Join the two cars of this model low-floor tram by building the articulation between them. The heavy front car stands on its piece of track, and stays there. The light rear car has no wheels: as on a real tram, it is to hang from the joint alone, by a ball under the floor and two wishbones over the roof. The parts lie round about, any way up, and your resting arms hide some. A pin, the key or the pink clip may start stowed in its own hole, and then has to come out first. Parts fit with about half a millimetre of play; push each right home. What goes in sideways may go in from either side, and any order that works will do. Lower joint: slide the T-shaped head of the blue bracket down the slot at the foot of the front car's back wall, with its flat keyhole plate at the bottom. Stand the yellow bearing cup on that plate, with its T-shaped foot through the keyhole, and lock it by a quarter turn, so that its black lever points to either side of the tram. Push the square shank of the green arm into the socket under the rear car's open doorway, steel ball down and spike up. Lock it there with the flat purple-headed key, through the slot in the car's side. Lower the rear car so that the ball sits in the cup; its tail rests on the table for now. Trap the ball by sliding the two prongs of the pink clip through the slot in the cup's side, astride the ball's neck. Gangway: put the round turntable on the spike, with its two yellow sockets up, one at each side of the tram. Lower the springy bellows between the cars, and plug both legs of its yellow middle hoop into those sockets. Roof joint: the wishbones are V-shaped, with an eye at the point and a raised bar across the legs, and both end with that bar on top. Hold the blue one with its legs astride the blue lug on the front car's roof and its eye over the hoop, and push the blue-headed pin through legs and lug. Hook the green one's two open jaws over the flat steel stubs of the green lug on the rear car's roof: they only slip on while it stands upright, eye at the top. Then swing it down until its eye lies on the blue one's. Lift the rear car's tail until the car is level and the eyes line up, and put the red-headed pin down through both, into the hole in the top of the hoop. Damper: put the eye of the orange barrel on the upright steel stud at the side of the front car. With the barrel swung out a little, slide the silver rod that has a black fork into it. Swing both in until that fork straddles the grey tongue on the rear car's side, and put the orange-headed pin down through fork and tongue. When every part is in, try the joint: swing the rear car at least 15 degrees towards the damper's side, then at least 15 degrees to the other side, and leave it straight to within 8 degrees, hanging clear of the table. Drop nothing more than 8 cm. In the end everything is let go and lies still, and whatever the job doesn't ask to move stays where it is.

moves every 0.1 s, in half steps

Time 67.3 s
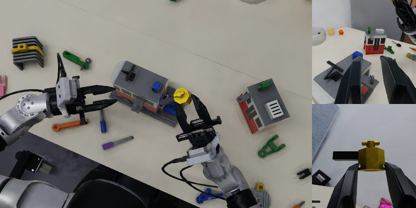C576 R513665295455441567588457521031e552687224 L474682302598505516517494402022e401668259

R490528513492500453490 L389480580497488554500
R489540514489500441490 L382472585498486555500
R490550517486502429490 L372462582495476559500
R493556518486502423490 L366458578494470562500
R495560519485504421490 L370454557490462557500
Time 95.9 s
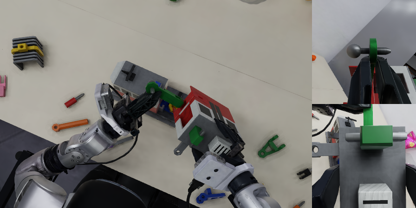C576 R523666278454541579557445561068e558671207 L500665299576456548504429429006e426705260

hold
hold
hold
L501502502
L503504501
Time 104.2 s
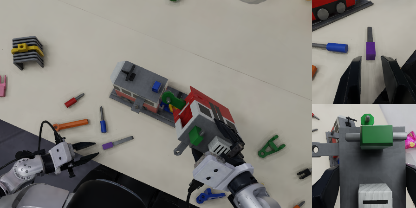C576 R522666278454541579557445562068e558671207 L460728277588534533535499406027e401681234

L526512508501502502508
L528512505
L519508503
L518506501
L519504503
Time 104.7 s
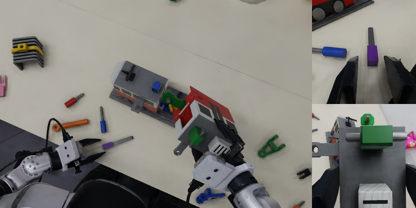C576 R522666278454541579557445562068e558671207 L464730279588535532534500406031e402684236

L521504504
L521506502
L521504504
L521504504
L516502502
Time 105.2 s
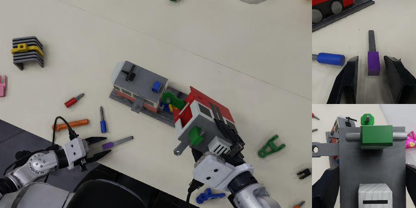C576 R522666278454541579557445562068e558671207 L467732280588535532534500406031e403686237

L511502500
L508500499
L506498499
L506498499
L506498499
L504498500
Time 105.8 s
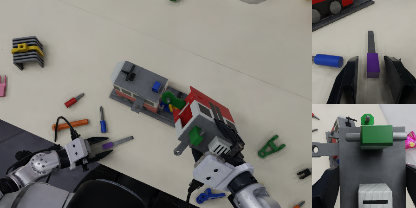C576 R522666278454541579557445562068e558671207 L468732280588535532534499406031e403687237

hold
hold
L502498499500500500469
L502498499500500500469
L500500500500500500482
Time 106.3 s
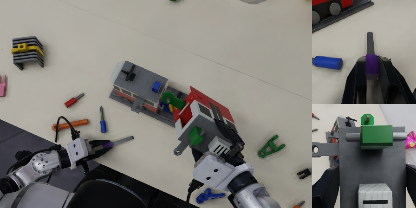C576 R522666278454541579557445562068e558670207 L469732280588534532534499406013e403687237

L500502500500500500487
L500500500500500500487
L498500501500500500487
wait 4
R508512503489510500490 L498482501
R516526506481518502490 L500464500
R530548509467530504490 L502444505497500497490
R542560510458538510490 L503434512498500495490
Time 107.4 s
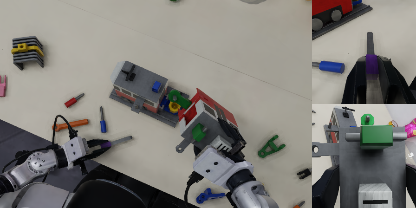C576 R525670279463549579564452560068e558666208 L468726280588535531533499406013e401681239

R551566512455544511490 L503414521494502492490
R553574512453544516490e499456512 L505396526491504489490
R553584512452546521490e501474522 L527378527490510487490
R554588509453546523490 L551370526492516486490
R546594506454544525490 L573414512500516489490
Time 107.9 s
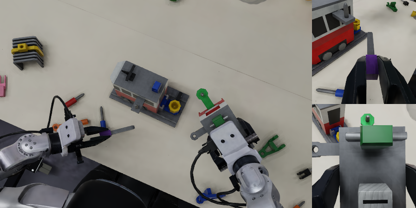C576 R536684283481569570586476546068e559660214 L472705284592533522526491404014e398668247

R543598503453544523490 L581466499504514494490
R530590500459540520490 L577512490505510498490
R521582497462536517490 L565546480499506503490
R511566495469528514490 L577572477500504504490
R503554497474522511490e498496521 L592590477501504506490
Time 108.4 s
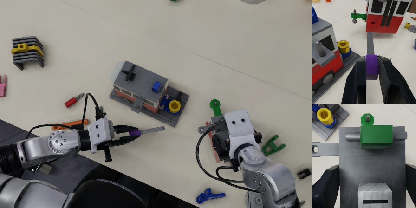C576 R542701284489584553597497524068e559665222 L491706283595525517519496402014e404681258

R499540494484512507490e500492509 L594596480503504507490
R497530497491506504490 L584594487503502507490
R492526497 L570578495504500505490
R494522501 L564562502505498502490
R496520502 L550544504507498501490
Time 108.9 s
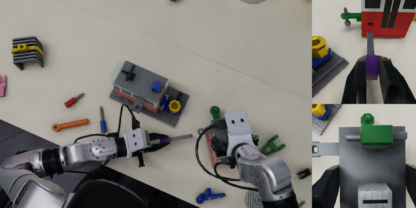C576 R543709283491587548598501518068e559665223 L508722282595527518519497402014e419701261

R495518504 L544526505505498498490
R493508503 L536512508
R493504499 L538498507
R494504496 L527494506
R494506496 L515496500
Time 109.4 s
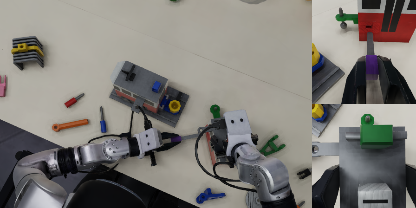C576 R543710284491586550598501518068e559666223 L515725283595526519521498402014e426705262

R494506496 L509494500
R494504496 L508490499
R496504495 L508490499
R496504495 L508490499
R496504495 L506490499
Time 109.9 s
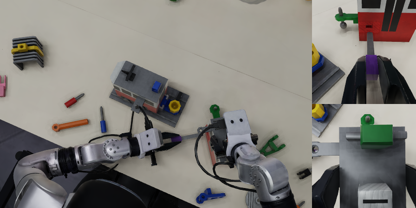C576 R542710284490586550598500519068e559666223 L515725283595526519520499402014e426705262

R496504495 L504492500
R498504495 L504494498
R498504495
R498504495
R498504496
R498504496
R498504496
R498504496
R498504496
R498504496
R498504496 L504500505
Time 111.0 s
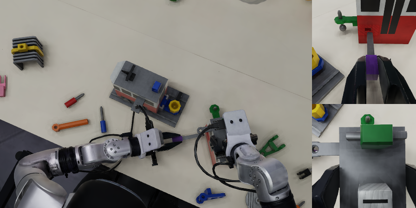C576 R542710284490586550598500519068e559666223 L516725283595525519520499402014e427705262

R498504496 L510498507
R498504496 L510500507
R498504496 L504506505
R498504496 L502506504
R498504496 L503506503
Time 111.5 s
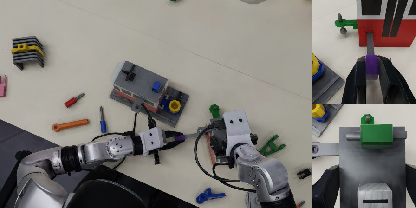C576 R542710284490586550598500519068e559666223 L517724284595525519520500402014e428705263

R498504496 L506504504
R498504496 L508504503
R498504496 L508504503
R498504496 L510502502
R498504496 L509502505
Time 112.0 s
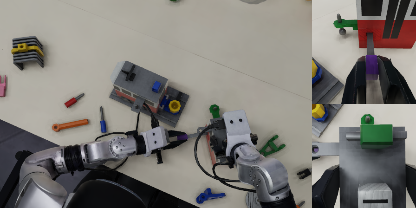C576 R542710284490586550598500519068e559666223 L519724284595526519520500402014e430705264

R498504496 L511500504
R498504496 L507500501
R498504496
R498504496
R498504496
R498504496
R498504496
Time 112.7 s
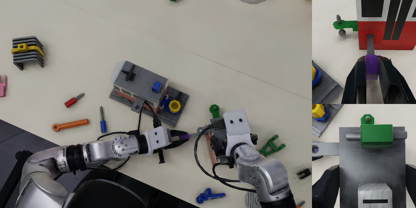C576 R542710284490586550598500519068e559666223 L520725284595526519520500402014e431706264

R498504496
R498504496
R498504496
R498504496
R498504496
R498504496
R498504496
R498504496 L505500502499502498490
R498504496 L510500502
R498504496 L512500503
R498504496 L511500504
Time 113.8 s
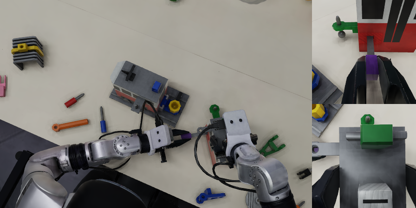C576 R542710284490586550598500519068e559666223 L522725285595525519519499402014e432706264

R498504496 L512498503
R498504496 L512498503
R498504496 L514498502501500497490
R498504496 L513498501
R498504496 L509498500
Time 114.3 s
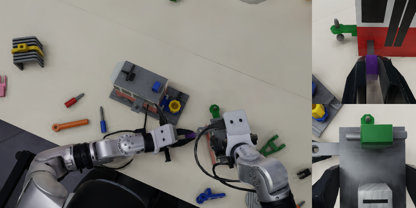C576 R542710284490586550598500519068e559666223 L524725285595524518520498402014e435706265

R498504496 L504498500
R498504496
R498504496
R498504496
R498504496
R498504496
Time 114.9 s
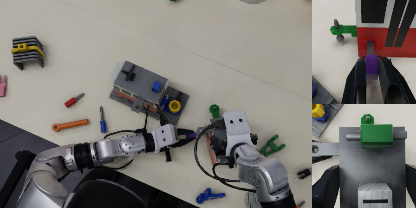C576 R542710284490586550598500519068e559666223 L525725285595524519520499402014e435707265

R498504496
R498504496
R498504496
R498504496
R498504496
R498504496
R498504496 L504498500
R498504496 L510498502
R498504496 L512498503
R498504496 L512498503
R498504496 L512498503
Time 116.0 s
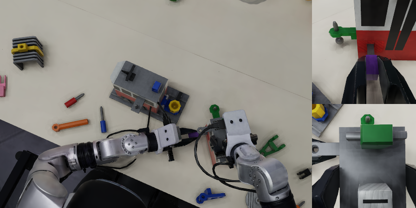C576 R542710284490586550598500519068e559666223 L527725286595524519520499402014e437707265

R498504496 L512498503
R498504496 L514498502
R498504496 L512498503
R498504496 L510498502
R498504496 L505498502
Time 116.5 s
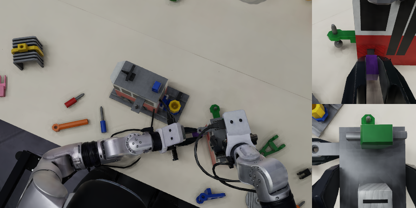C576 R542710284490586550598500519068e559666223 L529725286595524519520499402014e440707266

R498504496
R498504496
R498504496
R498504496
R498504496
R498504496
R498504496
R498504496
R498504496
R498504496
R498504496
R498504496 L504498500
R498504496 L510498502501500497490
R498504496 L512498503
R498504496 L512498503
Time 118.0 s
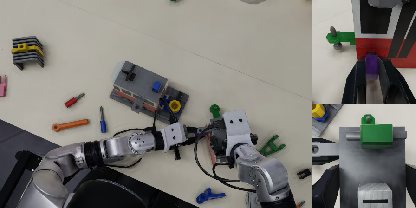C576 R542710284490586550598500519068e559666223 L531725287595524519520499402014e441707266

R498504496 L514498502
R498504496 L515496500501502497490
R498504496 L511496500
R498504495 L505498498
R498504495 L504496498
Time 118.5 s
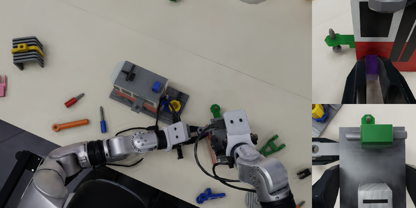C576 R543710284491586550598499519068e559666223 L532725287596523518519499402014e443707267

R498504495 L503496497
R498504496 L503496497
R498504495 L503496497
R498504495 L503498497
R498504495 L503498497
R496504495
R498504495
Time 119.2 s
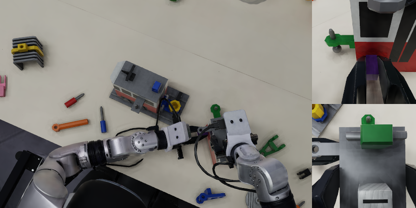C576 R543710284491586550598499519068e559666223 L533725287595523519519500402014e443707267

R498504495
R498504495
R496504495
R498504496 L500498500500500500514
R498504496 L500500500500500500512
R498504496 L498506501499500503509
R496504495 L494514501
R496504495 L479510498
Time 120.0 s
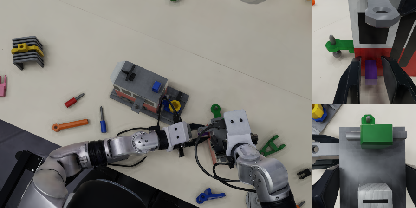C576 R543710284491586550598499519068e559666223 L533722287596520518519500402024e443707267

R497504497 L463508495
R497504497 L451506493
R497504497 L446514497497496508500
R497504497 L451504493496498511500
R497504497 L450502491495496513500
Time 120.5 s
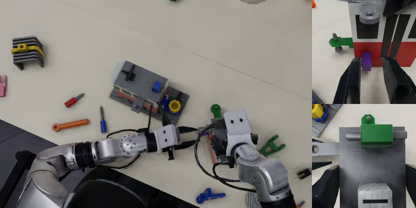C576 R543710284491586550598499519068e559666223 L527720284597519517517500402024e436706266

R497504497 L441488485494498520500
R497504497 L431478478492498526500
R497504497 L410460479490500533500
R497504497 L394446479489502535500
R497504497 L392440488490504533500
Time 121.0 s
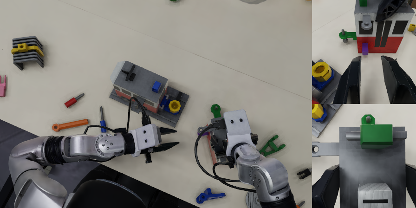C576 R543710284491586550598499519068e559666223 L510707281593534516517499401024e422697269

R497504497 L395440496491506528500
R497486497 L395442515492504527500
R497468497 L393436530492504526500
R496454500502498504490 L396434541492504521500
R502444510511498504490 L397432554493500518500e451422463
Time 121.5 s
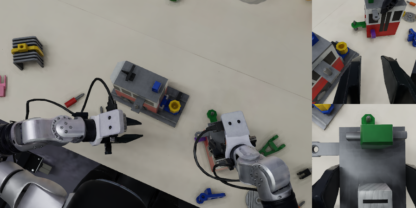C576 R541708281488588545598502522068e559665223 L489693284587549508511497401024e407677269

R504436524525494507490 L397430569498496514500e470450467
R497430532534486509490 L392430578499492513500
R499424542544478505490 L380440590501484517500
R495416548550472504490 L374442595498478516500
R490416552548464499490 L365450595497470519500
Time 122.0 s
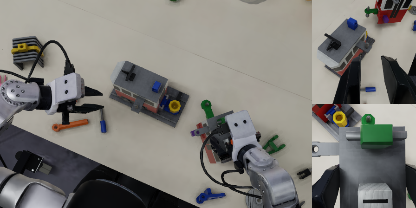C576 R539700284475580554594507534068e559664219 L470680297583555508512497401024e403669264

R488420551543458494490 L358454593497464519500
R484432548531454491490 L362464583496460517500
R487448541520452487490 L365470575498456516500
R491466534509452485490 L381482557496456515500
R496478530502452484490 L394488547496458515500
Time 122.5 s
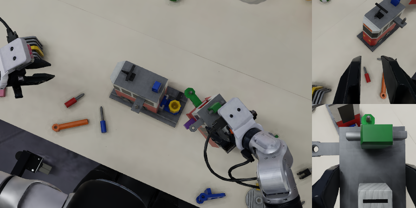C576 R534691291455574550574499568068e559662225 L441675313571565528538498408024e402663261

R496488526495452483490 L431490528498470510500
R500494524490452482490 L463490516499482507500
R504498520491458484490 L486492508499490503500
R504498518492462486490 L492498506496492502500
R506500515497476488490 L493498503496494502500e499476494
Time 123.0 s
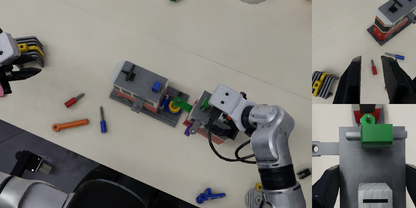C576 R532694294448581526549504587068e555661236 L435674315567567533545500411024e401662261

R500500515503484492490 L493498503496494502500e499476492
R496504517507492495490 L499490503
R488506518510496498490 L502486505
R495498518510498498490
R500486515512500497490 L498504501
